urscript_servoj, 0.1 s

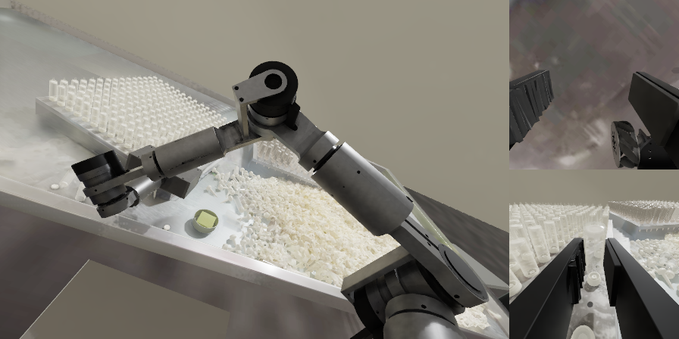R joints 47 84 -49 -66 64 107 135, 793 -373 104, 60 -78 -16, -79 -61 1, 17. L joints 70 101 -101 -80 12 44 -17, 447 445 -427, 31 0 -95, -3 -100 -1, 72. Base. Head -46 41. Camera 322 -22 478, 50 -72 -49, -59 -69 41
servoj([0.8228, 1.4674, -0.8574, -1.1541, 1.1096, 1.8735, 2.3602]) # right
rq_move(193) # right
servoj([1.2159, 1.7600, -1.7623, -1.3875, 0.2119, 0.7596, -0.2946]) # left
rq_move(0) # left
set_base([0.000, 0.000, 0.0000])
set_head([-0.8016, 0.7154])

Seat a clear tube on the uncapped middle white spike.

servoj([0.8175, 1.4681, -0.8575, -1.1510, 1.1071, 1.8735, 2.3622]) # right
rq_move(215) # right
set_base([0.000, 0.000, -0.0001])
set_head([-0.7991, 0.7145])
